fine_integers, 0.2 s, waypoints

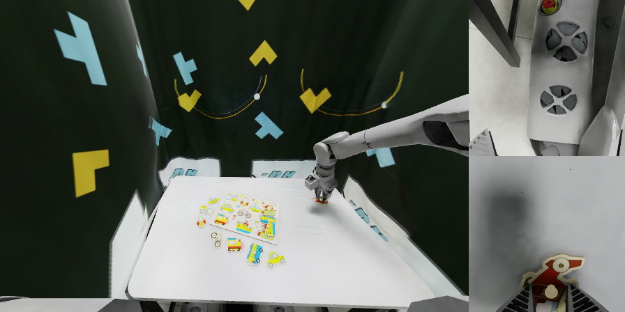R 427 -446 22, 11 -29 -95, 94 35 0, 29. L -117 216 -151, 24 -1 -97, 12 -99 4, 119. Base. Camera -118 24 598, 86 -1 -51, 0 -100 1
42718,-44573,2229,16380,23601,-2574,2891,-11676,21560,-15117,30848,1928,3755,11866,0,0,0

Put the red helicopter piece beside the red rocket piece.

42815,-44425,2277,16426,23570,-2548,336,-11667,21546,-15108,30840,1926,3755,11930,-7,-10,-1
